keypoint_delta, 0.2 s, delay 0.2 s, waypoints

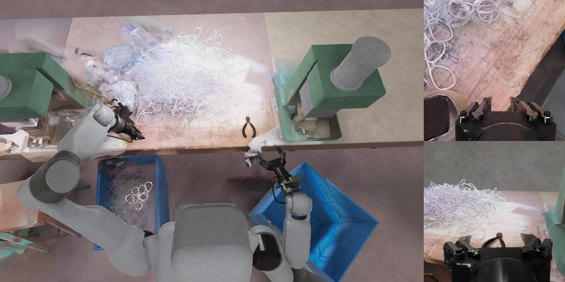R 260 1010 346, -32 25 91, 95 2 32, 88. L -358 1055 425, 25 96 12, 62 -6 -78, 31. Camera 1154, 0 94 35, 100 0 0

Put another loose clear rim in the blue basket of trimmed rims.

L483503564514495507514493517
